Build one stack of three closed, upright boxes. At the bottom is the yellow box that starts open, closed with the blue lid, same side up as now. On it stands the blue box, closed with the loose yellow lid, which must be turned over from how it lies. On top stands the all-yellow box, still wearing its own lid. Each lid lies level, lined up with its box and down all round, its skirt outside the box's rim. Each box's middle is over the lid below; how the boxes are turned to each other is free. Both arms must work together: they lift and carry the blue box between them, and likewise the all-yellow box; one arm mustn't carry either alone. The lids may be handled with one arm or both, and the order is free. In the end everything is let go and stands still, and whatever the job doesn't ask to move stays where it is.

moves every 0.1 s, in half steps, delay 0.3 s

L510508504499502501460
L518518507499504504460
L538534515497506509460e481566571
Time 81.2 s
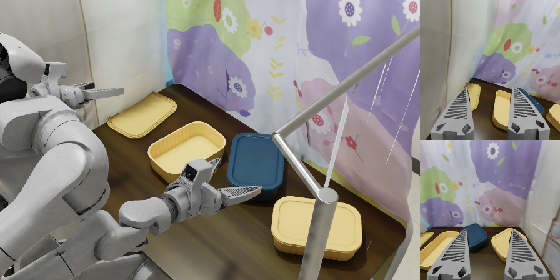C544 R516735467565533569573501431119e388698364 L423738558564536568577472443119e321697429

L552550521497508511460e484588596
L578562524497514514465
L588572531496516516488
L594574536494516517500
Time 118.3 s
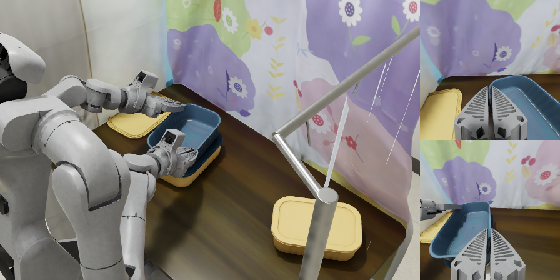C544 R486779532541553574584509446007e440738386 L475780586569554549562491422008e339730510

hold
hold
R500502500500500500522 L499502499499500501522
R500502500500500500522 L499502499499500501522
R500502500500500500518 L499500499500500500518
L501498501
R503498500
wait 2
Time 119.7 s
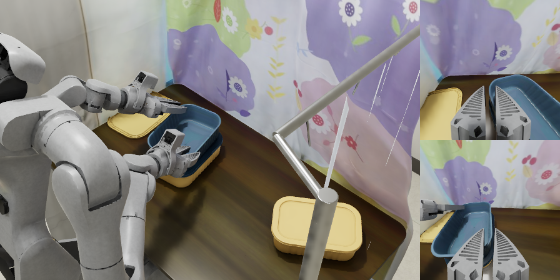C544 R485780532541553574584510447027e440738386 L475781586568555548562491422028e339730510

R513462501504490510500e507502504 L482476493501498501494
R520450497509480517500e530502501 L460486486501494501500
R518438496510472527500 L443488481500492503500
R530416493513462532500 L424502478500488506500
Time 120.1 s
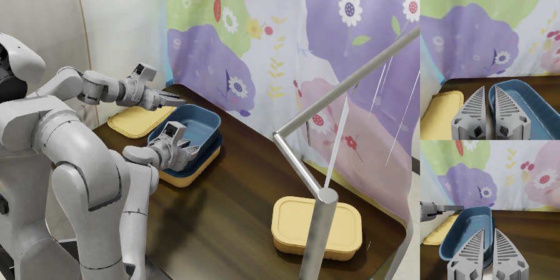C544 R486771532538554575585513448025e441738388 L473773586568555549563491423024e338730510

R535398496517456537500 L414514479501486507500
R547392493517456537500 L412540489501484507500
R549394493519454538500e680446517 L418556503503482506500
R555392493519456538500e682420509 L435576515503484506500
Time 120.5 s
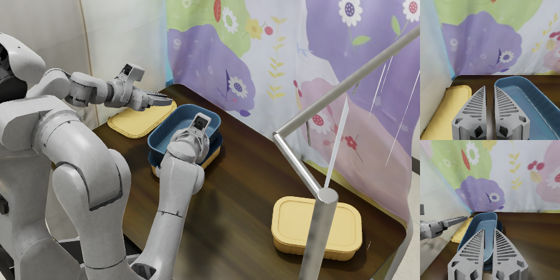C544 R490760531513552584588533466024e451739389 L464771583564555553567493426022e333730504

R572392490517460537500 L448590519500486506500
R562400494514464531500 L468582524501488504500e510508482
R559410497513470527500e609414543 L482572524500490503500e520514489
R548430500510480518500e577430531 L494550517500494500500
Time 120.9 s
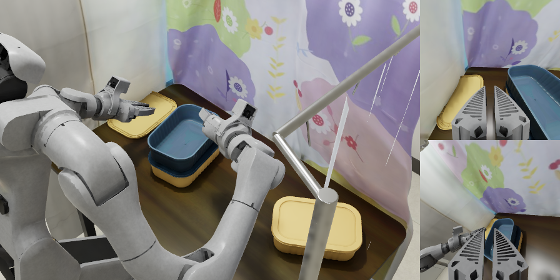C544 R496736529465534587576564506024e485728394 L447783584554557562576498435022e326728494

R545448503509490508500 L499530516
R525468503506496503500 L501514507
R513484504 L501502504
R503494503 L504496501
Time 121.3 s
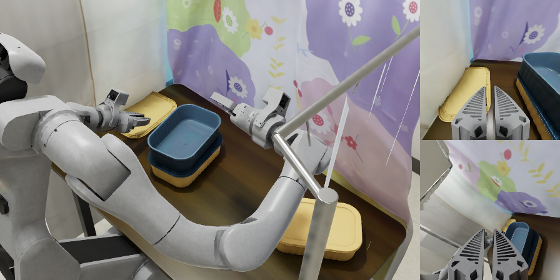C544 R503723528442519580560576525024e503715401 L443796588550558565580500439022e328729492

R501496501 L504498501
R501496501
R501496501
hold
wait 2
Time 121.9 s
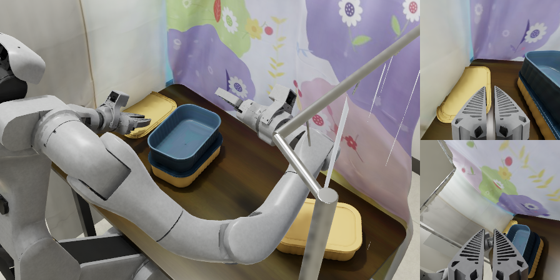C544 R505720529442517579559576527024e506713402 L443797589550558565580500440022e328730492

hold
L503510506497498503500
L509520511494498506500
L514538520489498509500
L521552524485500510500
L517544523489500509500
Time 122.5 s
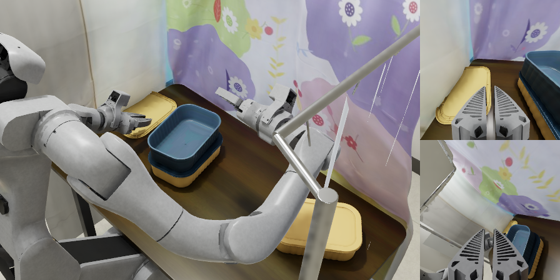C544 R505720529442517579559576527024e506713402 L444798590549558565580500440022e330730494

L513532515493500504500
L507524504
L504520499
L503514497
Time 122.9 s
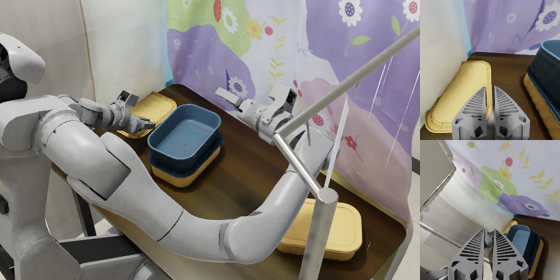C544 R505720529442517579559576527024e506713402 L447807594545566560580500440022e337733500

L500512497
L499510496
L497510494
L496510493497500503478
